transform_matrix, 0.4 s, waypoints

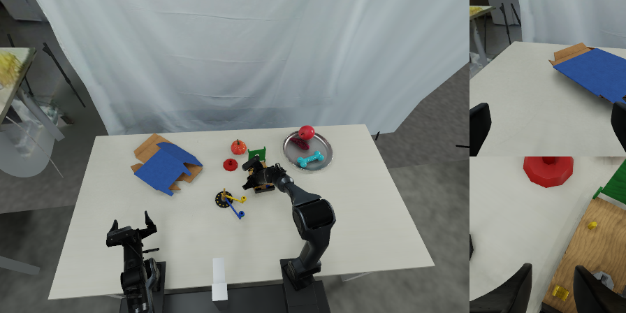R 379 -133 89, 41 25 -88, 58 -82 3, 34. L 170 334 170, 92 30 -25, 31 -95 -2, 100. Camera -149 -11 1054, 56 -4 -83, -3 -100 3
right matrix: 0.709 0.576 0.407 0.379 0.518 -0.817 0.254 -0.133 0.479 0.031 -0.877 0.089; gripper: 0.034
left matrix: 0.249 0.308 0.918 0.170 0.058 -0.951 0.304 0.334 0.967 -0.023 -0.255 0.170; gripper: 0.100

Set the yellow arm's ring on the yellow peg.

right matrix: 0.352 0.926 0.139 0.307 0.859 -0.378 0.344 -0.025 0.371 -0.002 -0.929 0.118
left matrix: 0.248 0.308 0.918 0.170 0.059 -0.951 0.303 0.334 0.967 -0.022 -0.254 0.171
